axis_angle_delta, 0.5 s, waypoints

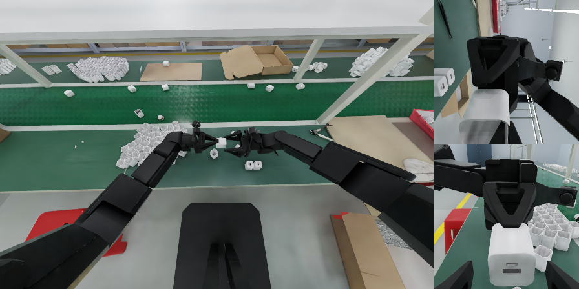R 480 -15 153, 0 100 -2, 100 0 3, 58. L 481 30 174, 1 -100 -1, -1 -1 100, 2. Base. Camera 216 24 602, 50 0 -86, 0 -100 -1

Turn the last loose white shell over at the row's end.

right position: -0.1 0.3 0.2; rotation: 0.91 -0.12 0.39 0.4; gripper: 3.5
left position: -0.1 -0.2 0.0; rotation: -0.67 0.42 -0.61 0.4; gripper: 0.0
base: 0.0 0.0 0.0
